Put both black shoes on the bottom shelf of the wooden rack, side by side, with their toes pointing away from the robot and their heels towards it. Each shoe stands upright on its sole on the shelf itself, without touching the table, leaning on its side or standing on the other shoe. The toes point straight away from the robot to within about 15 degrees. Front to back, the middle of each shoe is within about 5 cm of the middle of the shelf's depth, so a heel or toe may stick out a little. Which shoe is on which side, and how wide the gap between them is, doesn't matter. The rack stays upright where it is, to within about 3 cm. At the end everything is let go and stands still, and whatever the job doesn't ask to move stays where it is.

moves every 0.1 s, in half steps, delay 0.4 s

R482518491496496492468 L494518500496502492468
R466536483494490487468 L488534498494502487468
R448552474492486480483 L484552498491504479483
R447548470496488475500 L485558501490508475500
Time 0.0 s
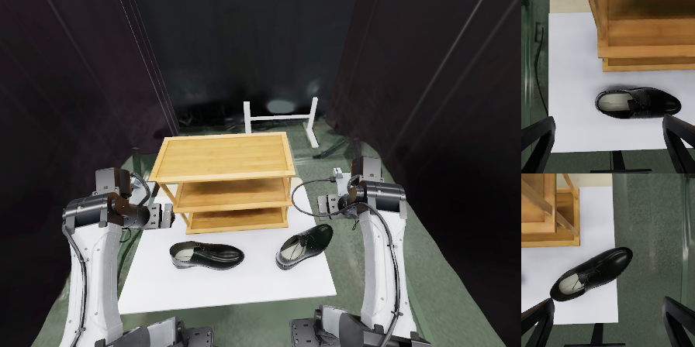C547 R555637338500588547600497504098 L418637333499589546600499505098

R455540473499492474500 L490554505493510474500
R460540475502496473500 L492552504495512473500
R463544478502498473500 L495552502495514473500
R460550475500498470500 L493552502496514471500
R480530484504502478500 L500536504498512478500
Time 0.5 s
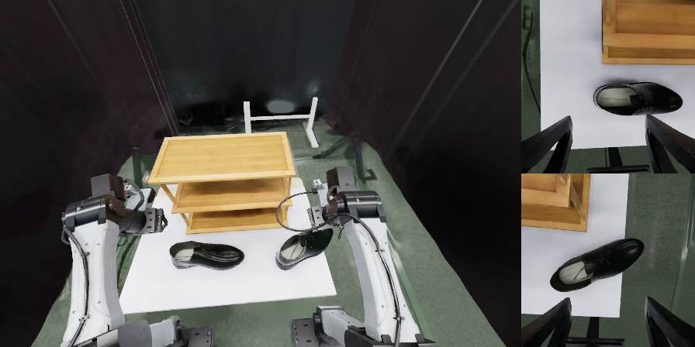C547 R545647334502591541598490517067 L414646332506591541599491507067

R480530486506502479500 L501538503498512476500
R476534485506502477500 L501540503496512475500
R460548476504496472500 L494554498494512470500
R476534485504500478500 L498542499494510476500
R481536489504502478500 L501542498496512475500
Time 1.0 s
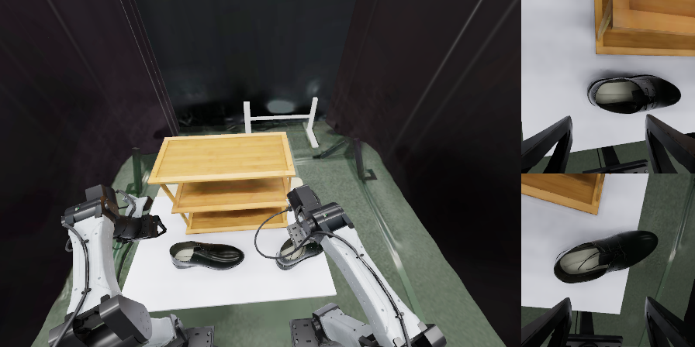C547 R534658329513592538593476527067 L410657332520592535597477505067

R476542489505502476500 L503540499496512475500
R466552483504496472500 L500550496495512473500
R475542486502498477500 L501542496495510475500
R488534493505502481500 L508536496496510477500
R494526498506502483500 L510528497499510480500
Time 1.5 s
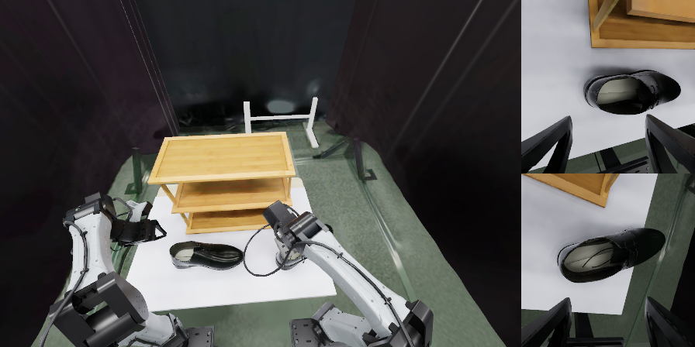C547 R526666325522590539588465532067 L407666333532590530594466502067

R493528495506498483500 L512528496497508480500
R496526494504498482500 L510526495496506482500
R497520497506498485500 L510522497496504482500
R501514498506500485500 L510516495497504484500
R503512497505500487500 L510512495497504484500
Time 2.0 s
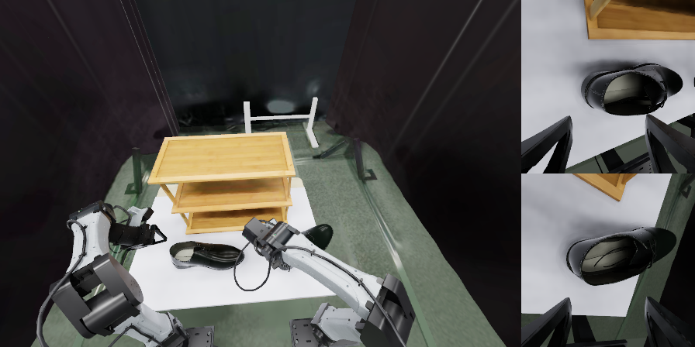C547 R519676322529587539582456537067 L405675332542588523590457499067

R505510498503500486500 L511512493497502484500
R505512498503498486500 L511512493497502484500
R503512497503498486500 L511512493497502484500
R508508496502498488500 L513506494497502486500
R510502497504500489500 L513502494499500487500
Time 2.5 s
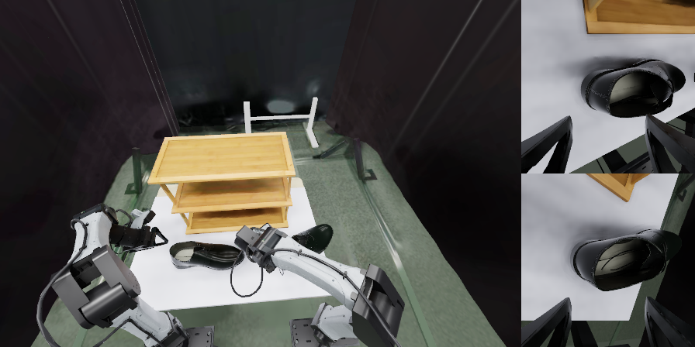C547 R516680322532586540579452538067 L405680333546586520588453497067

R513498499503500491500 L513498494499500487500
R513496499503500491500 L513496494500500489500
R516496497502500490500 L513496494498500489500
R516496497502500490500 L513498494498498489500
R514498497502500490500 L513498494498498489500
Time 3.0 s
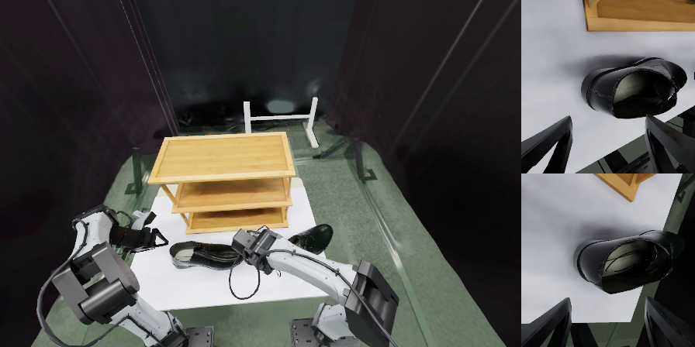C547 R514682321534585541578451539067 L405682333548586519588452496067

R512498496499500491500 L511498493497498490500
R510500497498500493500 L509498493498500493500
R505500498 L507498494
L503500497
hold
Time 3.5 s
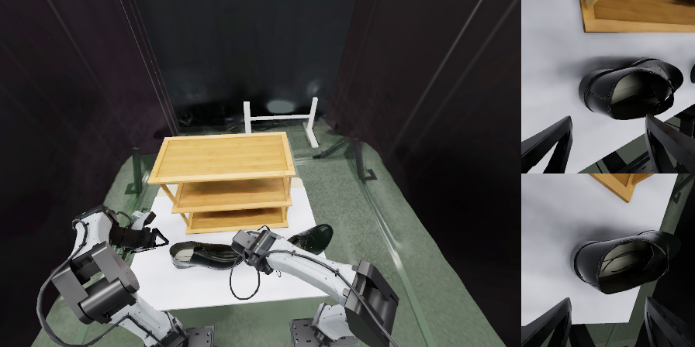C547 R515682322536584542577448538067 L405682333550584519586449497067

hold
hold
hold
R496528505499494497500 L507528503494504498500
R497556509496490492500 L516552504491508497500
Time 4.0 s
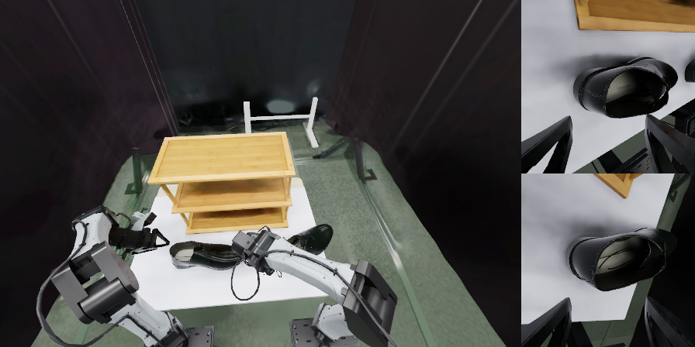C547 R517682321538583541575446539067 L406682332553583519585447497067

R496572511495486490500 L519566505489510496500
R497568518498488495500 L520564510494510500500
R497554526502490501500 L516552514500508504500
R498542529505494504500 L513544516504506508500
R498536527503496503500 L509536516504504508500
R498524523503496503500 L504526517504502508500
R499520519 L503524516502500505500
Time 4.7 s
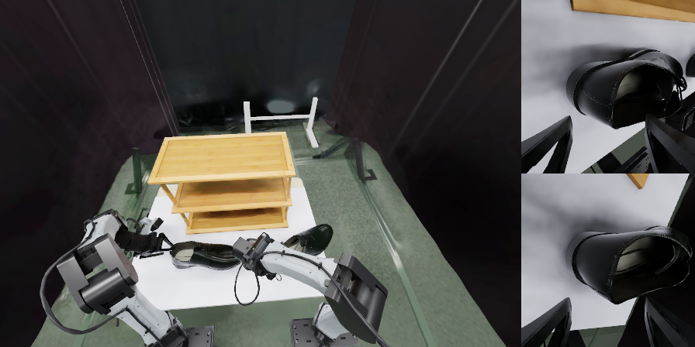C547 R518693321542582540569443545067 L410691331558581511581442499067

R500518517 L503522514
R503520514 L506522513
R503520514 L508520512
R505520515 L508520514
R505518515 L508518512
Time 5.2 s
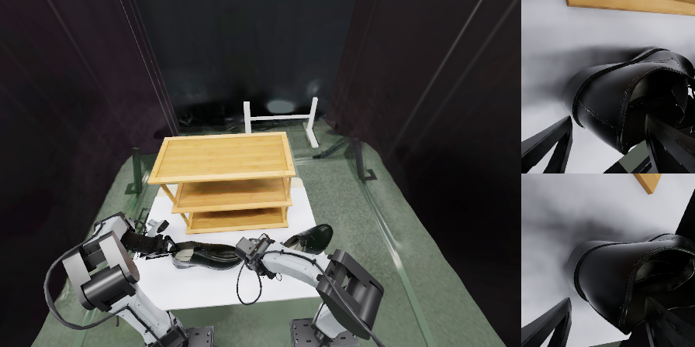C547 R518698324540582541568443546067 L412697332557581510582443496067

R503514514 L506514513
R500508511 L502508511
R499506508 L501504513
R502504507 L502502511
R502504507 L503502510
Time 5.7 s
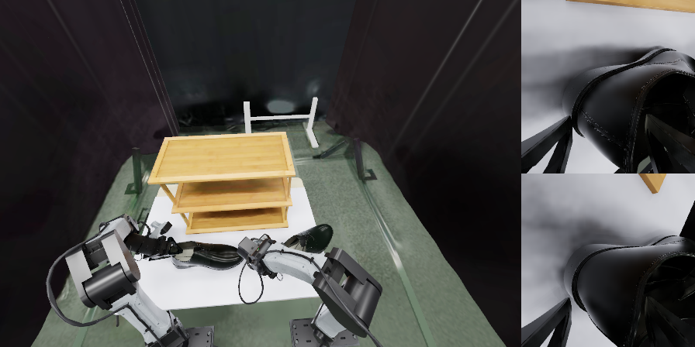C547 R519701325540582541568443546067 L414700332557581510582443496067

R502504505 L503502510
R502504505 L502502507
L500502506
hold
hold
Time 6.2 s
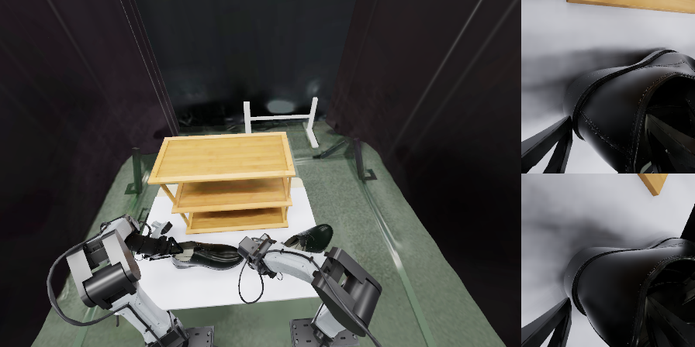C547 R519702326540582542569443546067 L414701332557582510582443496067

hold
hold
R501500498500500500495 L500498500499500502495
R501500498500500500495 L500498500500500500495
R501500498500500500490 L500498500500500500490
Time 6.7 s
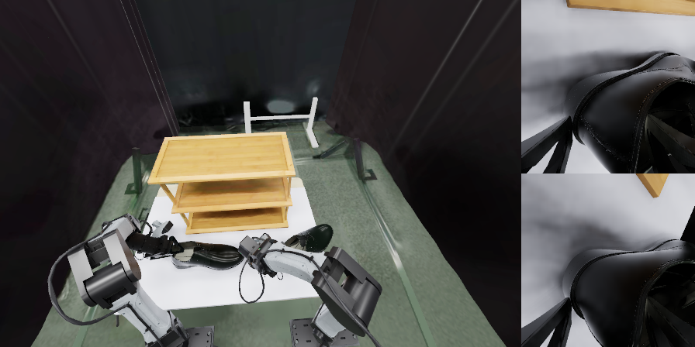C547 R519702326539582542568443546067 L414701333556582511583444496067

R500498500500500500490 L498498499500500500490
R500498500500500500490 L498498499500500500490
R500498500500500500490 L498498499500500500490
R500498500500500500490 L499498497500500500490
R500498500500500500490 L501498496500500500490
R503496499501500498490 L501498496498500499490
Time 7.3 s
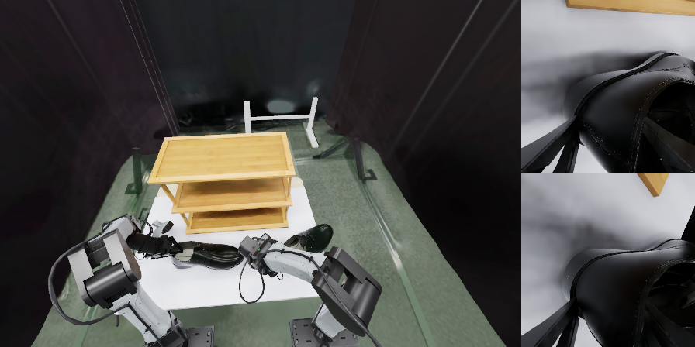C547 R519702326539582542568443546053 L414701333556582511583444496053

R504496501501500498490 L503496497498498499495
R504496501501500498495 L501498496498498499495
R504496501501500498495 L503498497498498499495
R504496501501500498495 L503498497499500497505
R504496501501500498505 L503498497
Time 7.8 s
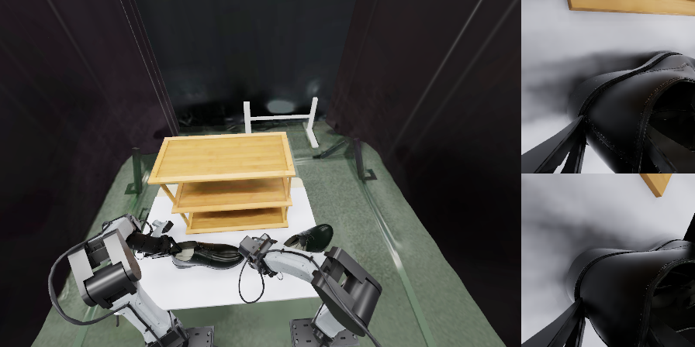C547 R519703326538582542569444546043 L414701334555583511583445495043

R504496501 L503498497
R504496501 L503498497
R504496501 L503498497
R504496501 L503498497
R504496501 L503498497
R502496501 L503498497
R502496501 L503498497
R504496501 L503498497
R502496501 L503498497
R502496501 L503498497
R502496501 L503498497
L503498497
L503498497
R499498504 L503498497
L503498497
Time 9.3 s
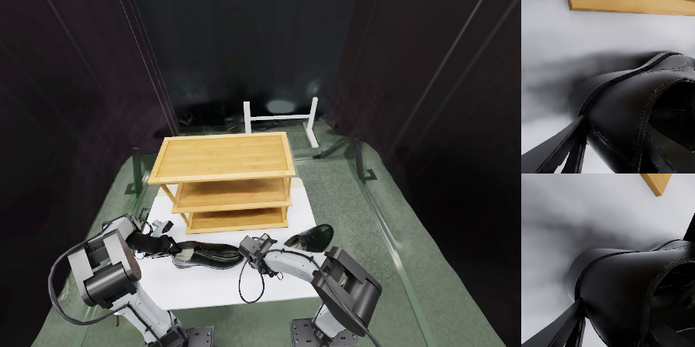C547 R519703326539582541569444546043 L414701334555583511583445495043

R509470505507500494500 L514470497497496490500
R518440509509498486500 L525440496497494484500
R507428498512494485500 L527430508500480483500
R491428490513488488500 L520426527509466488500
R482450485512486490500 L516436532515466493500
R478470483508488495500 L516452527517472494500
R482482491509492499500 L513470522515480495500
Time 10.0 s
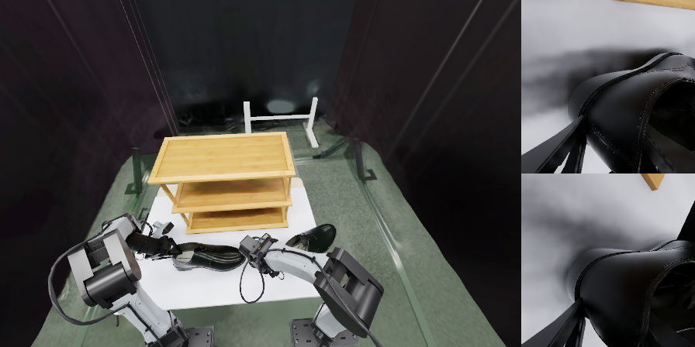C547 R521699325541582540567443547043 L416699331558581507581442498043

R482484497508494501500 L508480524517486496500
R478482501510492502500 L504478529520488499500
R476482502510492502500 L503476531522490499500
R474482501512492502500 L503474531523490500500
R478484502511494504500 L503474531523490500500
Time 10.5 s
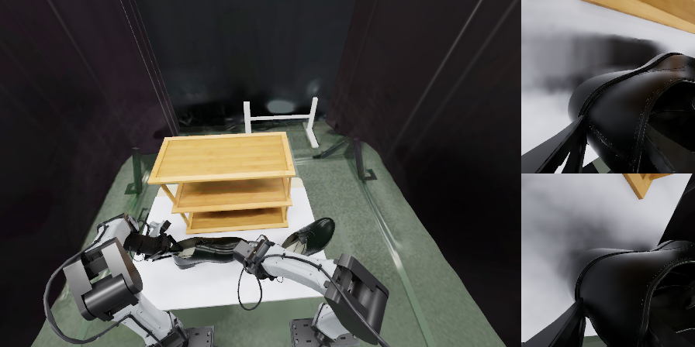C547 R518693322542579545561439550043 L418693330560579513579439511042

R485486505510496502500 L503478533522492499500
R491488507510498502500 L500478534522494499500
R491488507510498502500 L499480536523496500500
R491488507510498502500 L499480536523496500500
R491488507509498503500 L499480536523496500500
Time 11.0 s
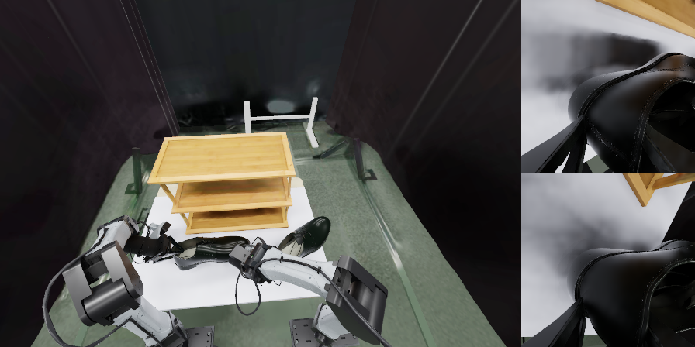C547 R515692320540579548559438553043 L419692329559580514578439515042

R493488508507500503500 L501482532522496499500
R495490509506500502500 L499486525515498499500
R495494507 L501494515509498499500
L499498508
L499500504
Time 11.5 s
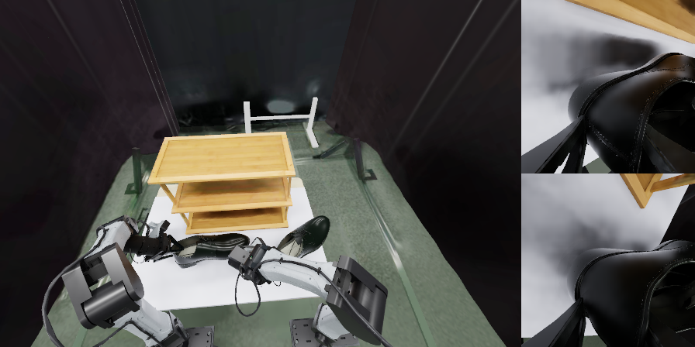C547 R515691320539578549558438552043 L419691331558579519578439513042

hold
hold
hold
hold
hold
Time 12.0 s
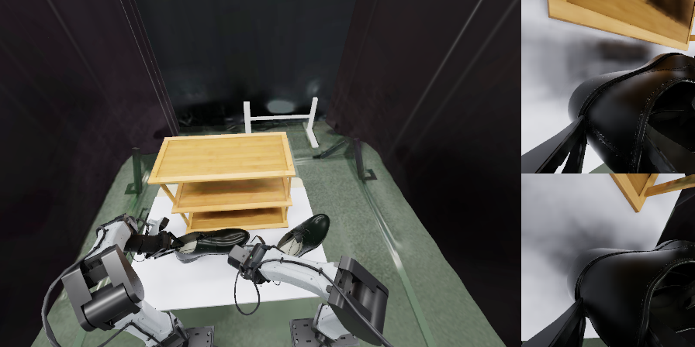C547 R514690321539577551559437550043 L420689333559577524578438511042

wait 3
R482504480497492501500 L502500505501484503500
R467504462497486501500 L504500512503468503500
R454504447496480500500 L506496519505454504500
R455504443494480498500 L499492532509448505500
R455506443493480497500 L497490537511442504500
R453508442491478497500 L495490537511440504500
R452512446489474494500 L494486534512438507500
R450512450489472494500 L489484536514436509500
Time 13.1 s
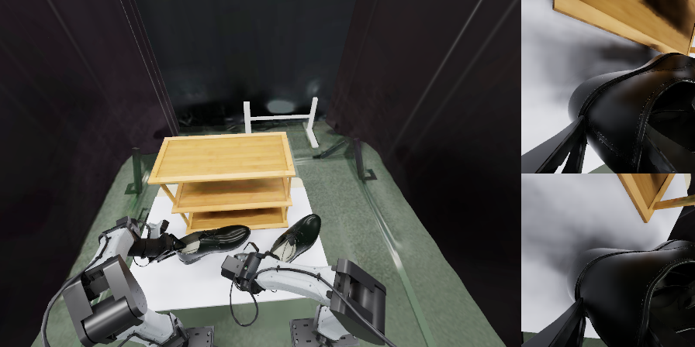C547 R508690316532577556554437556043 L422689332554578531576439522042

R451512460489470496500 L482482538515434512500
R452514469491468497500 L475478544516432514500
R452512486492466499500 L469472548520432516500
R451512499492464499500 L465466553524430515500
R456508516493462502500 L462460556529428515500
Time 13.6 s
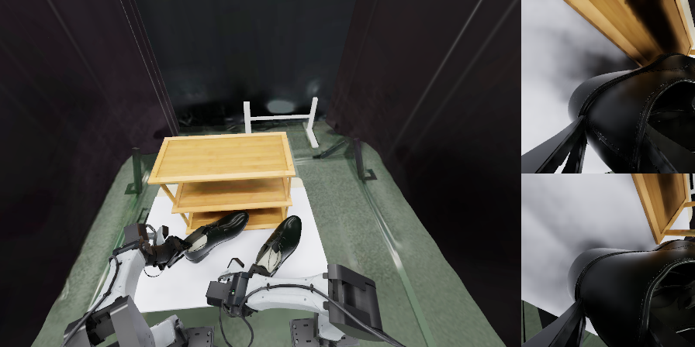C547 R496689307520577561543437565043 L429689330543577547564437545042

R461506526496460505500 L461452560532424516500
R468502539497460507500 L459442564537422516500
R471500549497462509500 L459434570542420513500
R470494559498460512500 L459428575545418510500
R463492565499456515500 L462422580548414509500
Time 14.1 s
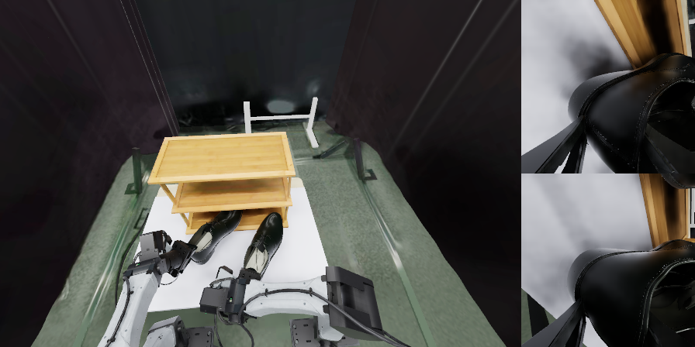C547 R487689307507577564528437573043 L434690328526579555547439564042

R462486573502452518500 L468418586550416508500
R455480581504450523500 L474416593553416507500
R449478562504456525500 L466416592553428507500
R442472564507458526500 L466410603553432507500
R440470542507466528500 L462398603557446508500
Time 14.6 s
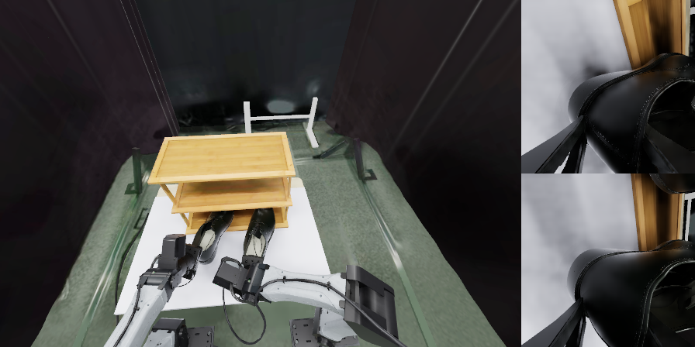C547 R489689318497577564513437576042 L439690327507580559527441576042

R437472526507472528500 L460394602558454511500
R441474514506480530500 L463392593560464512500
R447470540508476531500 L473396601558462511500
R449466562509474533500 L483400609555458512500
R451464558511476534500 L482400606553460511500
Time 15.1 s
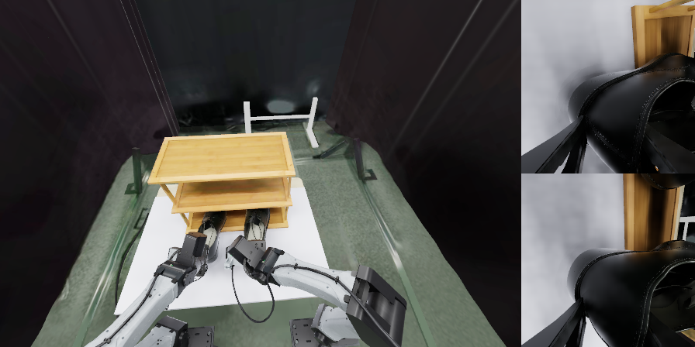C547 R491689330488577562500437578042 L441693329493582557509443582042

R446462570513476533500 L480400618553462511500
R439466550512478532500 L471400607555464512500
R436464568513476533500 L475404619555464514500
R436458557513480533500 L473404607555468514500
R438448581518480537500 L478406618552466515500
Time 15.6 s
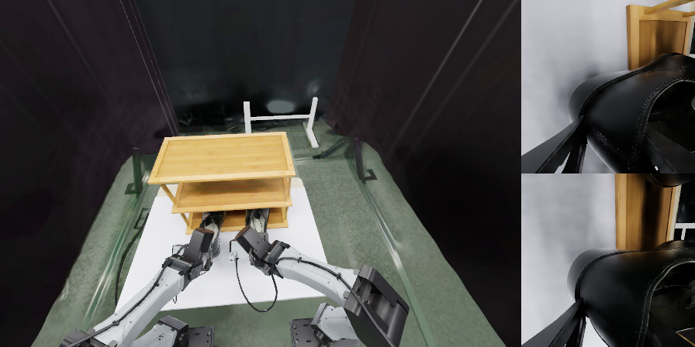C547 R493688336485577562496437577042 L444693332490581558503442582042

R432440569520480537500 L475404606552470515500
R426438566521480540500 L474406604552470515500
R430444579520484539500 L473412614552472515500
R435454600516486538500 L474420633547474517500
R437454590516486536500 L472418626547476517500
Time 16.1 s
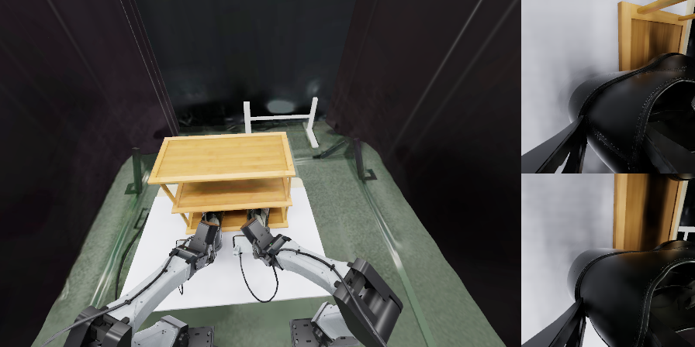C547 R495691342485578560492438578042 L445693339487581557498442581042

R438452580518486537500 L471414619549476516500
R436462570515486535500 L462428614545478517500
R433476577508488535500 L459448621536480518500
R432486573506488534500 L458462612531480520500
R441490561505490534500 L460468596527480519500
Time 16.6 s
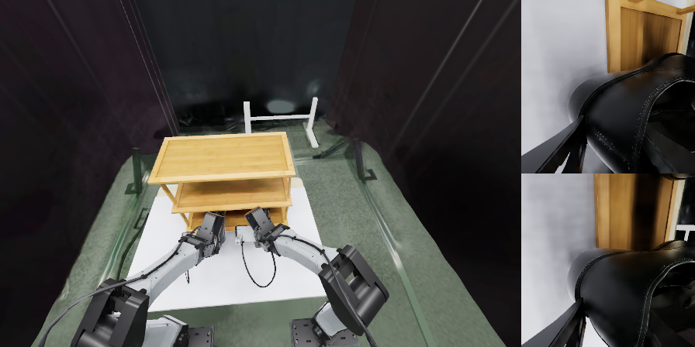C547 R497693352485579560493439579042 L448694346486582556497443582042

R452488538502490529500 L469466572524484515500
R454482526504490525500 L474464559523488513500
R461480520504492523500 L474472546519490513500
R457476523506492524500 L473474545519490513500
R463482520505492521500 L475480540517490513500
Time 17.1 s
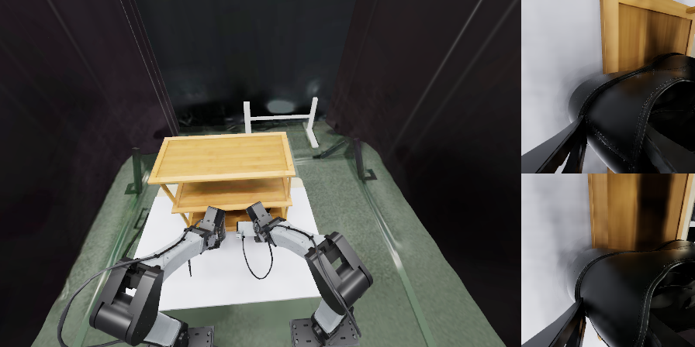C547 R497699358487583555494444583042 L447698352485584551496448585042

R466488517504492518500 L476484536514492514505
R469492514502494518500 L476488531512492513500
R472496513501494515500 L477492528510492514500
R475498510499494515500 L476496525508492514505
R478502509498494512500 L477500521506494513500
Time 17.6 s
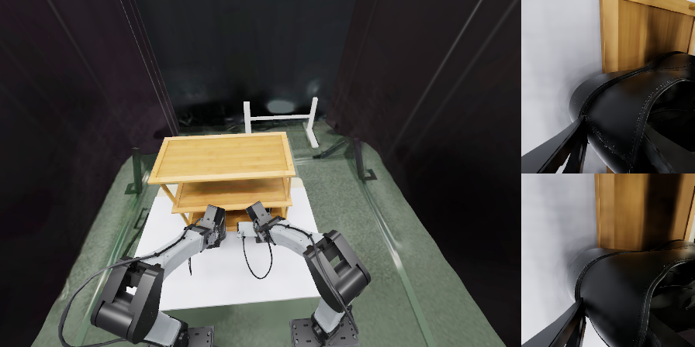C547 R497700357489584553494447584042 L447698352486585550496449586041

R481506506498496512500 L478504519504494512500
R481506506498496512500 L476504519503492514505
R480506508498496512505 L477502521506492513500
R480506508498496512500 L476502523506492513500
R480506508498494512500 L475502523507492515500
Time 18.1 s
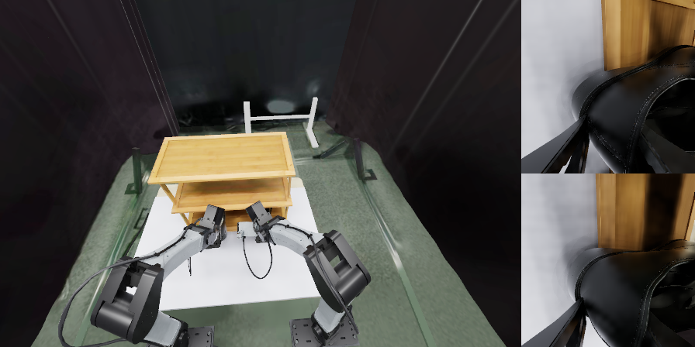C547 R498700357489585552493447585042 L448698352488586549497450587038

R478506507500494513500 L475502523507492515500
R478506507500494513500 L476502523507492515500
R478506507500494513500 L475502523507492515500
R478506507500494513500 L477502521508492514500
R478506507500494513500 L477502521508494514500
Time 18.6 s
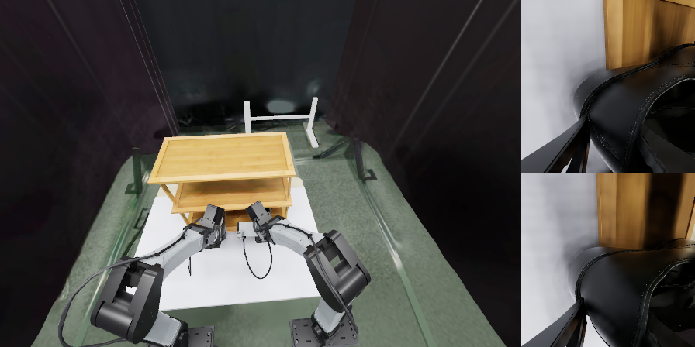C547 R498700357490585552494447585041 L448699351489587548496451587037

R478506507500494511500 L477502521508494514500
R478506507500494511500 L477502521508494514500
R476504506500496511500 L477502521508494514500
R476504506500496511500 L477502521508494514500
R476504506500496511500 L477502521508494514500
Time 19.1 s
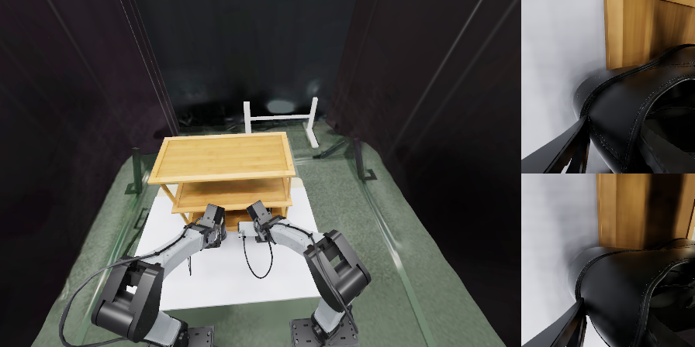C547 R498700357489585551494448585041 L448699351489587548496452587037

R476504506500496511500 L477502521508494514500
R476504506500496511500 L477502521508494514500
R476504506500496511500 L477502521508494514500
R476504506500496511526 L477502521508494514530
R476504506500496511526 L477502521508494514530
R480506501498494510516 L477502517508494514517
R488504491495496507500 L474494512508494514500
R490504492496496505500 L475488510508494514500
R490504492496496505500 L477492504504494512500
R495504492 L480494501503494510500
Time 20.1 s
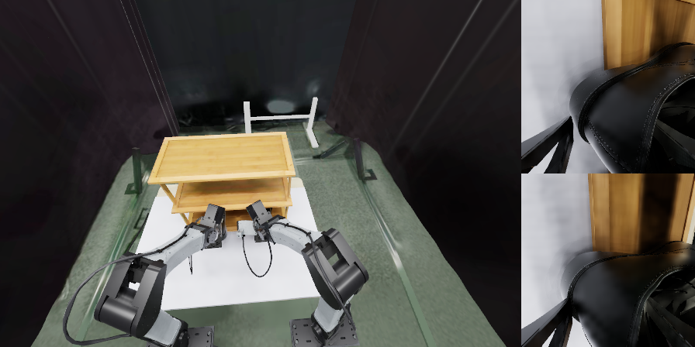C547 R497700359488584553495446584066 L449700353489587548496451587066

R502506488 L485494501502496507500
R508490479 L495480492
R513476471 L505466481
R520452458497504497500 L513446464500502500500
R524430447499508497500 L520428452501506498500
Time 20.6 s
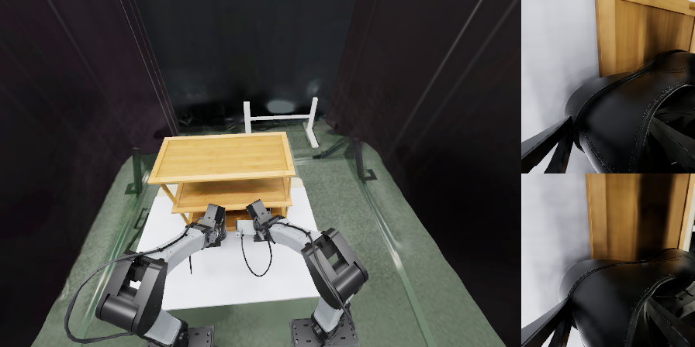C547 R495700359483583553495446584066 L446700354484585550497449586066

R523428432499520497500 L525430439500518496500
R524446424497528497500 L525444433497526497500
R526466429496534494500 L521464433494530498500
R538468420495546492500 L528478414488542498500
R544460410495554492500 L531480399486552497500
